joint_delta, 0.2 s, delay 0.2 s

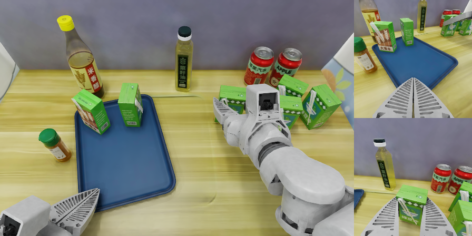R joints -76 7 -26 -123 2 -58 -22, 599 -9 75, 86 11 -49, 12 -99 0, 64. L joints 122 23 -31 -139 -19 37 -31, 381 301 19, 73 -32 -60, -40 -91 -1, 0. Camera 208 121 556, 58 0 -82, 1 -100 0

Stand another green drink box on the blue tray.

R518514497465498445493492 L500501500500499506501500
